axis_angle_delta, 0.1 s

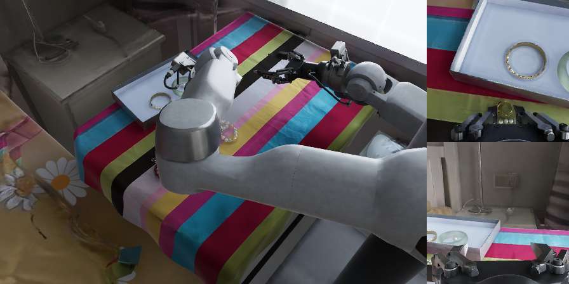R 544 -202 112, 96 15 -24, 16 -99 0, 88. L 655 67 13, 49 6 -87, 13 -99 0, 20. Camera 79 547 841, 41 -46 -79, -75 -66 0

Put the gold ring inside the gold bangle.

left position: -0.2 0.0 2.8; rotation: 0.14 -0.05 -0.99 0.6; gripper: 1.6
